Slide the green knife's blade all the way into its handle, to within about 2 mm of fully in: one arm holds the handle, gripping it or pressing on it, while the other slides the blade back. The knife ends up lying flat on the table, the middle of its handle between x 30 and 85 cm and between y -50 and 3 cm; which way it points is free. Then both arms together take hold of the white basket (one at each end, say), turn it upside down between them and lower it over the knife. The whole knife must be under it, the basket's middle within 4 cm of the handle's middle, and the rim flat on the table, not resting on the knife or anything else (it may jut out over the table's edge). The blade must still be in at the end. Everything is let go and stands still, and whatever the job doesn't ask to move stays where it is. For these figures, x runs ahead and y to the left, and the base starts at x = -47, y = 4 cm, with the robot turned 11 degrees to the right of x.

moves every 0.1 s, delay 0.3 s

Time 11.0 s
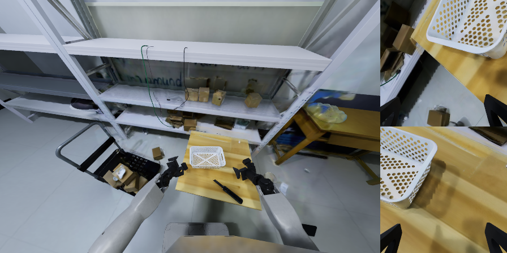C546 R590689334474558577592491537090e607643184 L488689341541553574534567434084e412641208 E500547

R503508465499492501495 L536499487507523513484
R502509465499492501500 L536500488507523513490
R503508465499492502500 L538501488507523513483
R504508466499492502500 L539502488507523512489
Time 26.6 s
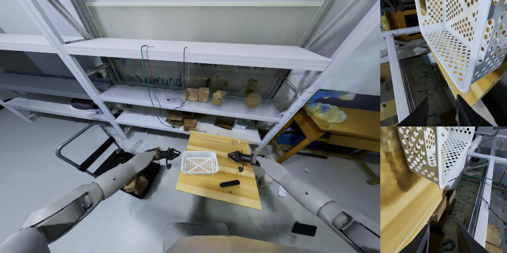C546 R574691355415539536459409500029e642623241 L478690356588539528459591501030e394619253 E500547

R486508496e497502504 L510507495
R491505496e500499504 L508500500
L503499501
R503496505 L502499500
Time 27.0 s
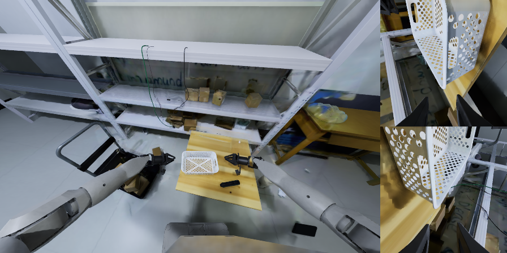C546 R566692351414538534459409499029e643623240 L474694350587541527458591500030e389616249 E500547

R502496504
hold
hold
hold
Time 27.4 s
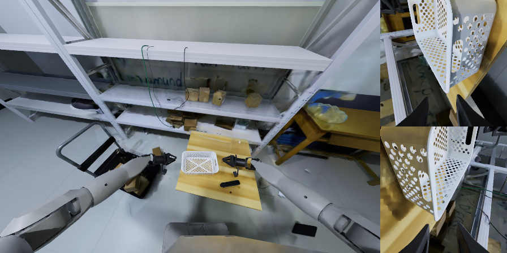C546 R565693350414538534459409500029e642623240 L475693350588540527458591500030e390616250 E500547

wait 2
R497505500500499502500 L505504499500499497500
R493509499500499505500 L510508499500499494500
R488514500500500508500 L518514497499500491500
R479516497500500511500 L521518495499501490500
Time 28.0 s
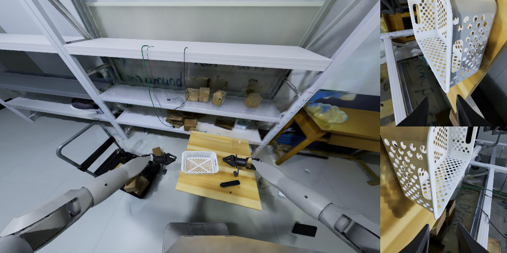C546 R565692351414537534461408500029e642624241 L475692351588538528460592501030e391617250 E500547

R481513497499499508500 L517514495499501494500
R483509499499499506500e489506510 L515512495498501494500
R487505501500500507500e491504511 L512508497499500493500
R491501506501501507500 L511510498499500494500
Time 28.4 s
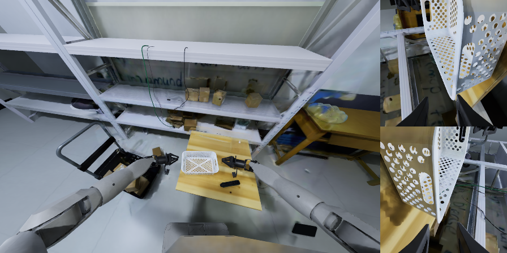C546 R561698350410527534472404500029e637627242 L481696351592527528472596501030e396622252 E500547

R495500505501501504500 L510507496499501496500
R490501502501500504500 L509505496499500496500
R489500500500499505500 L508504497499500496500
R490501501500500504500 L506505497499500497500
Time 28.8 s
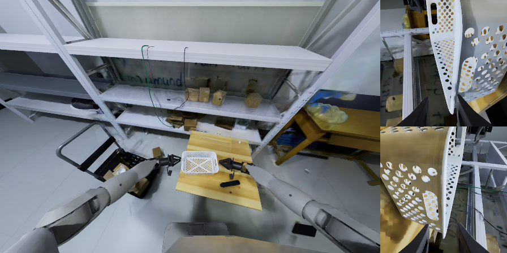C546 R559700350408521534478402501029e634629244 L485697351594519528480598501030e401625253 E500547

R490501500500499502483 L508504497499501498483
R490500500500499501483 L510503496500501499483
R492500500500499500492 L507503497500501500491
R493499500 L505502497
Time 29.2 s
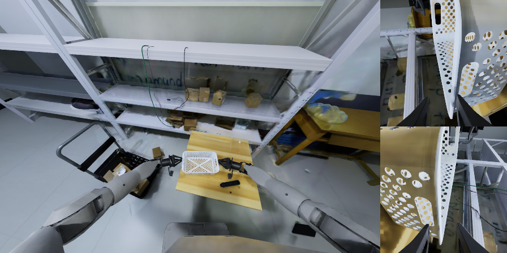C546 R556700350408515535484401500021e632630245 L487698351595515529484599501021e403627254 E500547

R494499500 L504502497
R494499500e501498504 L504502497
R494499500e501497505 L503502498
R497498501500500501488 L503502498499500500489
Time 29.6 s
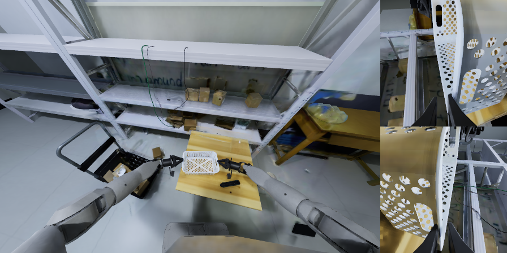C546 R555700350408516535483401500012e631631246 L489698351595515528484599501012e404627254 E500547

R498497502501500501488 L502502497499500500489
R499499501 L502502497
L501502498
L501502498
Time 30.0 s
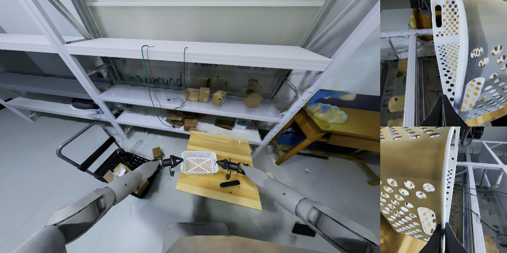C546 R553701349407515534484401500005e631630247 L489698351595515528484599501000e404627254 E500547

L501501499
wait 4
L495500498
L490500497
L483501498500500500514
L479502500500500500507
L485502501500500501505
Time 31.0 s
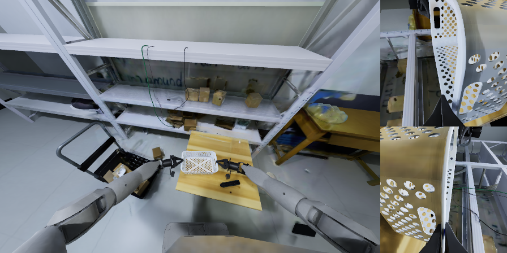C546 R553700350407514534485401500005e631630247 L489699350595515528484599500000e404627254 E500547

L489504501500500502512
L491504500500500501516
L495506500500500501514
L497510500500500503506
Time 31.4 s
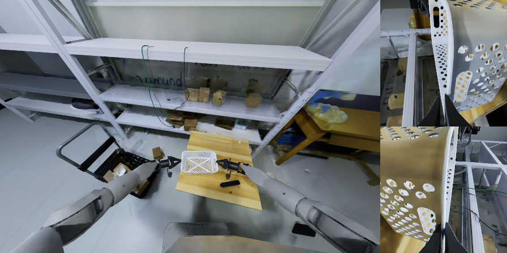C546 R553700350407514534485401500005e631630247 L484699350595513528486599500011e403627253 E500547

L502505500
L508500501
L508499501
L507499501
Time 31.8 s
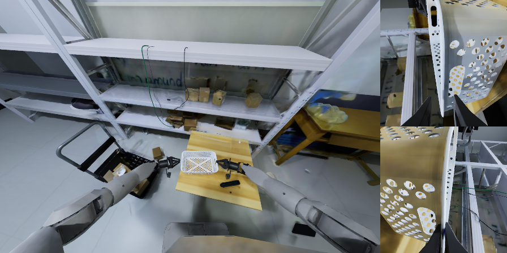C546 R553700350407514534485401500005e631630247 L483701350595515528485599500024e403627253 E500547

L507499501
L506499501
L504498501
L501498501
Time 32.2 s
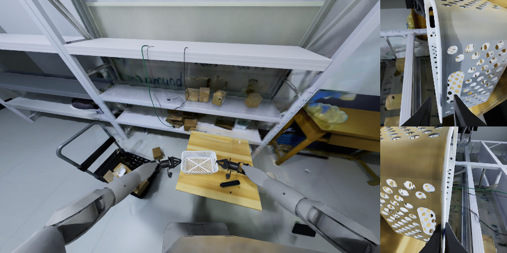C546 R553700350407514534485401500005e631630247 L485702350595516528484599500024e404627254 E500547

hold
hold
hold
L499497501500500500489
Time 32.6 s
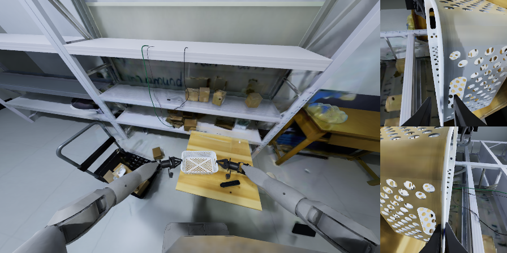C546 R553700350407514534485401500005e631630247 L487701350595515528484599500024e405628254 E500547

L500495500500500500489
L501496500500500500492
L500498500
L501499500
L501498500
L501498500500500499490
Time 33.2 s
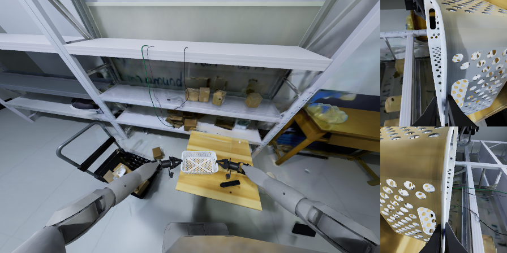C546 R553700350407514534485401500005e631630247 L487701349595517528483599500010e404627253 E500547

L501498500501501499490
L501497500
L501497501
hold
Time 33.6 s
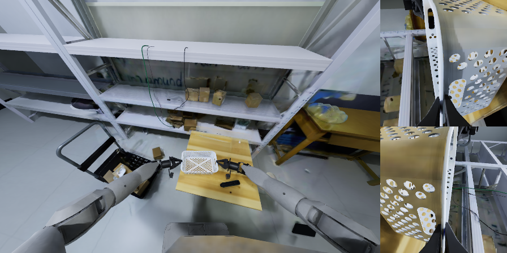C546 R553700350407514534485401500005e631630247 L487701349595516528483599500005e404627253 E500547

hold
hold
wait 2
R499491500496500500496 L501490500496500500496
R499483500492500500496 L502482500492500500496
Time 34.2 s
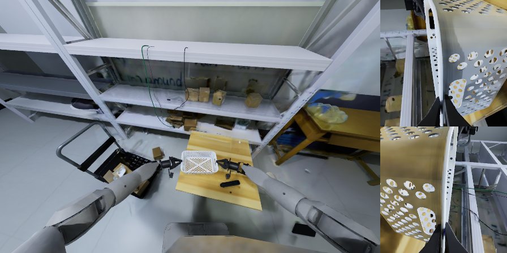C546 R553700350407514534485401500005e631630247 L487701349595516528483599500005e404627253 E500547

R500474497482500501496 L506474498482500500496
R503471496474500502496 L508473497474500500496
R507472493471499502496e527475504 L512471494471500499496
R509473491471499502496e530469510 L514474492471501499496e484480512
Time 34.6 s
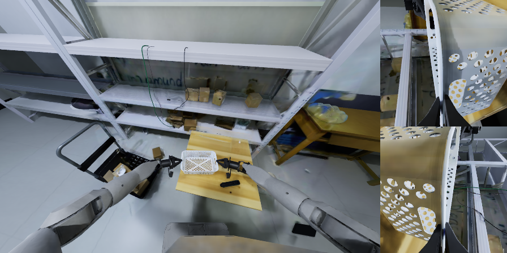C546 R553696350408521532483403514005e635628246 L487696349594521526483597486005e401625252 E500547

R514474489468499502496e530465512 L517475491469501499496e485476518
R519469492467499502496e529464514 L520472493467501499496e488476522
R523469491464500503496e527464513 L524471492465500498496e492480520
R526472488461501504496e525465512 L527474488462499498496e496485518
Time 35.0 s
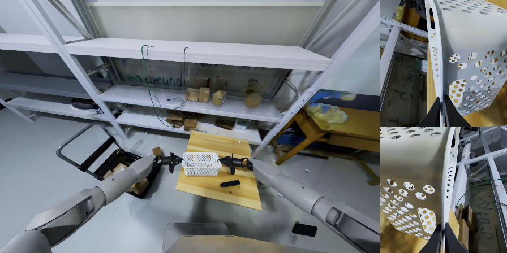C546 R557690348408531523483414549005e643620247 L491690346594528518484585451005e396621254 E500547

R530477484459503505496e523468508 L530479484460497497496e500491514
R533479482457504506496e521471504 L534483481459497496497e504497511
R535483480456506507496e519476499 L537487480459495495497
R536485480456508507496e517479495 L538491480461494495497
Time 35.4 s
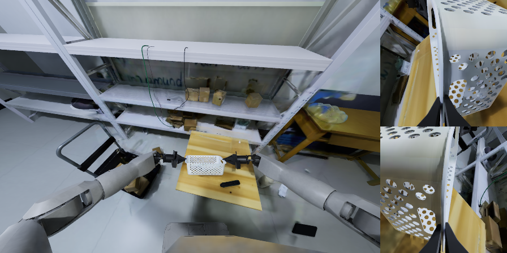C546 R564684345408536513486436576005e649612250 L498684344595531509486562423005e395616258 E500547

R537488479458510507496e516482491 L539493481465492496497
R535490479460511506496e515484489 L536495482470492497497
R532493482465512504497 L532499481472492499497
R528498485472511501497 L528504481471492501498
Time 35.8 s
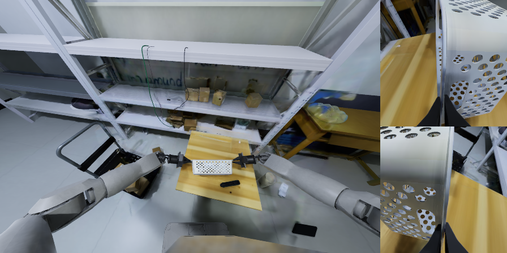C546 R576682339407538503495478597004e654605249 L509681339596529503498517401004e396617260 E500547

R525504488473512499497 L526508484472491503498e511515490
R525506490473513499497 L526508485472490503497e512517489
R525508491474512497497 L527511482472490503497
R524510491474512496497 L528511481472491503496
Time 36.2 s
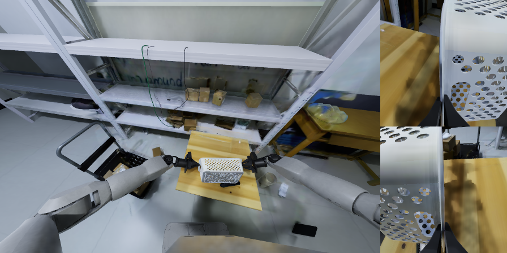C546 R587682331407537498508525597004e659600245 L521681333595531503510477403004e400621259 E500547

R523513491473511494496 L528512483472492505496
R523515492473511493496 L527512485473493506496
R521519492474509492496 L525514486473494506495
R521520494474508492495e495507502 L523516488473494506495
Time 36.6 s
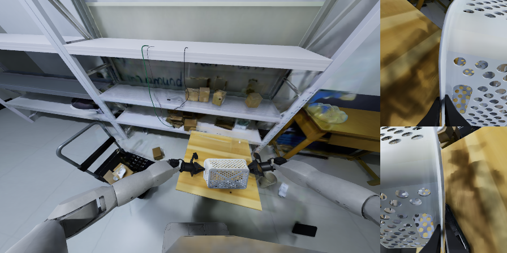C546 R597686326409541495523559577005e661598243 L530687327593538503526441423006e406627256 E500547

R518523496473507491495e491512507 L521519489473495507495e529518497
R513527495473506491495 L517523491473496508495e530517500
R511533492473504491494 L514527491472497508495
R510534495474502490494 L513530492472497508494
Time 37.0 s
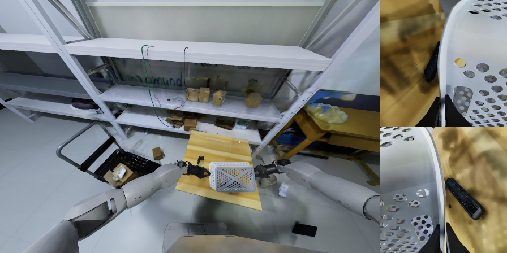C546 R607692322413547487537581546006e660599245 L540693322589545495538420454007e415633256 E500547

R507538500478501490494 L510534496478498507494e529504517
R505542503483500491494 L508538498482499506494e527500522
R499535504491500494494 L502530504491501505494
R495527506497500496494 L498522506497501504494
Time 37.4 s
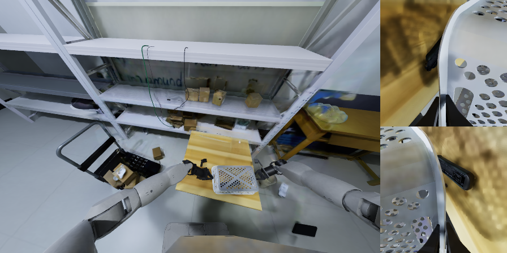C546 R613704318417548472547587511007e653605252 L545706318585549480548413489007e426637258 E500547

R495514503 L500509503
R498506502e498499505 L502502500e500495508
R499503500e502497502 L502499500e498495508
R499501502 L500497503
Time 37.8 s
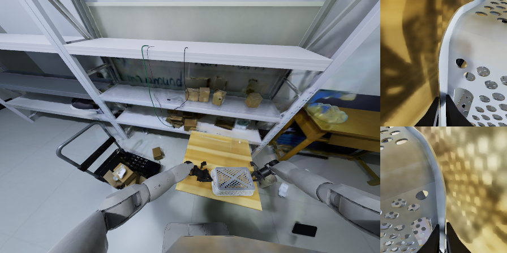C546 R612715319419549468551586502007e644612259 L544716319582552475553415497008e432637263 E500547

R500500503 L499496504
R499501502 L499497501
R500502500 L500498500
hold
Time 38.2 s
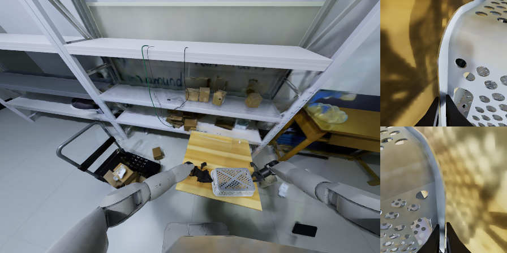C546 R612715319420550468552585502007e644612260 L544716318581552475553415497008e432637264 E500547

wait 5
R501507499 L501506500
R500513499 L501512499
R500515499 L501512499e503494513
R500513499 L500511499e501491516
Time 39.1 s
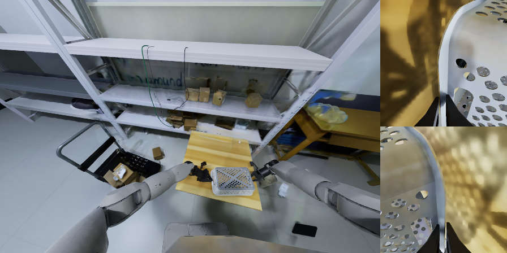C546 R612715319419550468552586503007e643612261 L544716319582552475553415497008e432636265 E500547

R502505500500501500514 L495504503500501501514
R505499500500501500506e502495504 L493498505501501501507
R509496499499500501508e503493505 L489497503501500500509
R515493502 L484497500e484487510
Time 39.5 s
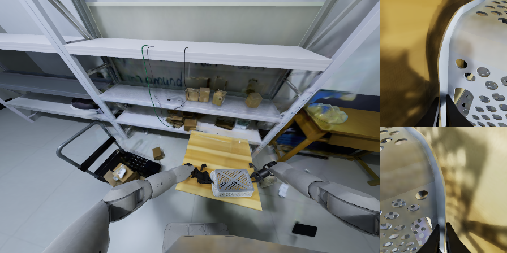C546 R612721319421551467553585504009e640614263 L544721318581552475553416497008e432634268 E500547

R518487505501501501509 L477495501500500501509e476483512
R520484503501501501508 L471489507501500502507
R521474500500500502510 L472476510501499501510
R526466500499501501507 L472470504500499501507
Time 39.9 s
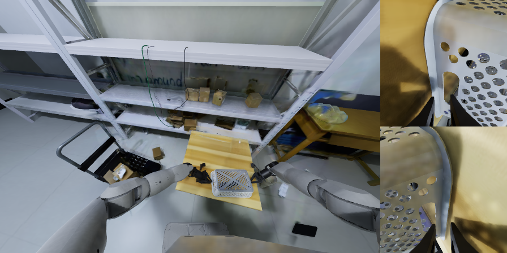C546 R618720319421552467554584503020e641612264 L540720316581551473553415497020e427631270 E500547

R523465500 L477472500e468477506
R518469500 L482477501e474476510
R508482499 L488488506
R502492499 L496493508
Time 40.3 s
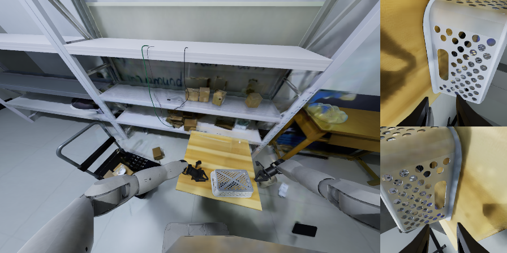C546 R626709319421552468554584504030e647607262 L532708318582551474552415498030e417625271 E500547

R496498499 L499501502
R494498500 L499502499
R497499500 L500502499
L500502499
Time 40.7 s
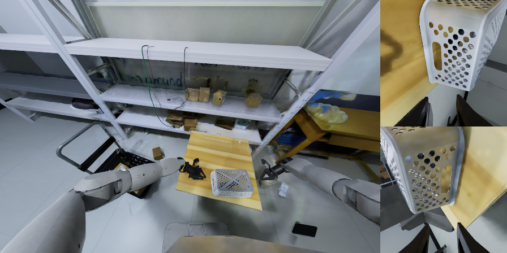C546 R629705319421552468554584503030e651602260 L529704320581552475553416497030e412620274 E500547

L500502499
hold
hold
hold
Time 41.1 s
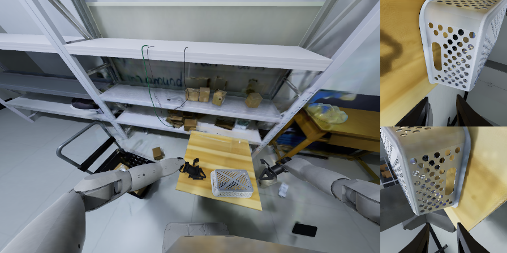C546 R628704319420551468553585503030e651602260 L529704320581552475553416497030e412620274 E500547

hold
hold
hold
hold
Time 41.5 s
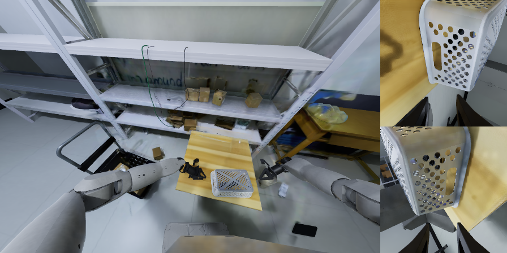C546 R628704319420551468553585503030e651602260 L529704319581552475553415497030e412620274 E500547

hold
hold
hold
hold
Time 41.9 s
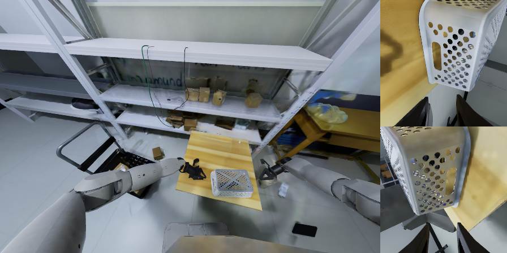C546 R628704319420551468553585503030e651602260 L529704319581552475553415497030e412620274 E500547

hold
hold
hold
hold
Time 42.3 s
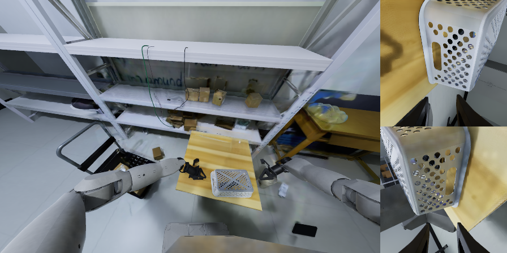C546 R628704319420551468553585503030e651602260 L529704319581552475553415497030e412620274 E500547

done
